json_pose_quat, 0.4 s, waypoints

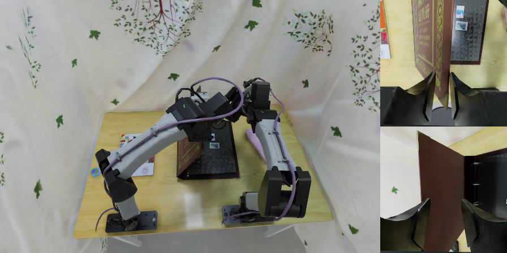R 353 -137 256, 69 58 -43, -6 -55 -83, 49. L 220 -56 277, 56 -6 -82, -4 -100 4, 23. Camera -169 -17 908, 56 -1 -83, -6 -100 -3
{"right": {"position": [0.353, -0.137, 0.256], "rotation": [0.428, -0.822, 0.201, -0.316], "gripper": 0.049}, "left": {"position": [0.220, -0.056, 0.277], "rotation": [0.025, 0.955, -0.014, 0.296], "gripper": 0.023}}

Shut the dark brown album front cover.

{"right": {"position": [0.359, -0.068, 0.279], "rotation": [0.452, -0.801, 0.211, -0.331], "gripper": 0.050}}
